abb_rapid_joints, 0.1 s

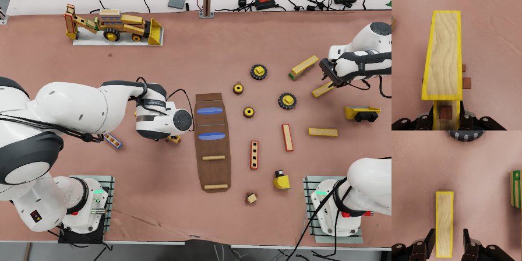R joints -30 17 24 -134 -15 150 -114, 517 -568 65, 1 0 -100, 87 49 1, 44. L joints -52 15 -4 -140 37 136 -146, 294 223 47, 23 39 -89, 86 -51 0, 32. Camera -49 27 1057, 31 3 -95, 0 -100 -3
T_ROB_R: MoveAbsJ [-29.9,17.4,23.9,-134.0,-14.8,149.8,-113.9], vmax, fine, tool0;
T_ROB_R: g_MoveTo 43.7;
T_ROB_L: MoveAbsJ [-51.7,14.6,-3.6,-140.3,36.9,136.1,-146.3], vmax, fine, tool0;
T_ROB_L: g_MoveTo 32.3;

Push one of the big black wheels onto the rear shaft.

T_ROB_R: MoveAbsJ [-27.7,14.1,26.1,-137.4,-14.3,149.9,-110.7], vmax, fine, tool0;
T_ROB_R: g_MoveTo 50.1;
T_ROB_L: g_MoveTo 0.0;
